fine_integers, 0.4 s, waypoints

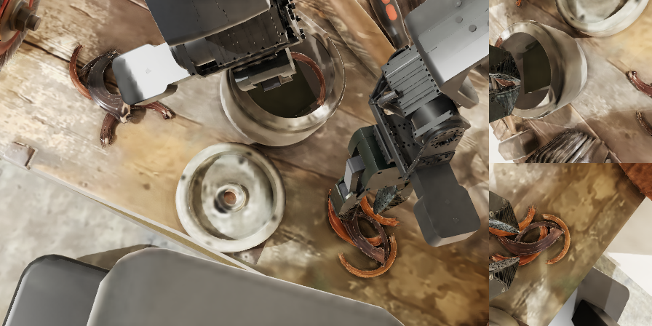R 300 -193 51, -29 -18 -94, -51 86 -1, 33. L 424 -20 124, 33 -26 -91, 79 60 11, 6. Camera 121 56 840, 23 -11 -97, 29 -94 17
29979,-19253,5072,7423,-27076,1453,3284,42378,-1980,12376,12389,24185,-1181,618

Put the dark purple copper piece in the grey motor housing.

29548,-19084,4824,7934,-26909,1371,3268,42530,-2371,12335,12368,24167,-1202,0
